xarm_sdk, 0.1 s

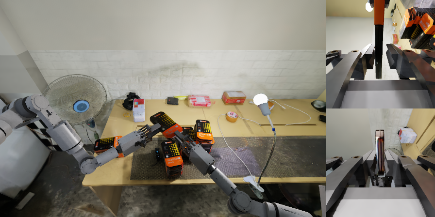R 543 -72 362, 82 58 0, 0 0 -100, 15. L 593 29 359, 60 -80 -1, -2 -1 -100, 22. Base. Camera 103 0 920, 76 0 -65, 0 -100 0
right.set_servo_cartesian([543.4, -72.1, 362.5, -89.9, -0.3, -54.8])
right.set_gripper_position(170)
left.set_servo_cartesian([593.1, 29.4, 358.7, -90.4, -1.1, -142.8])
left.set_gripper_position(254)
base.move(0.0, 0.0, 0.0)

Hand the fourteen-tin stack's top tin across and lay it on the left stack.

right.set_servo_cartesian([541.3, -72.2, 360.6, -90.2, 0.2, -54.8])
right.set_gripper_position(0)
left.set_servo_cartesian([592.9, 28.7, 359.8, -90.4, -0.9, -142.9])
left.set_gripper_position(0)
base.move(-0.1, 0.0, 0.0)
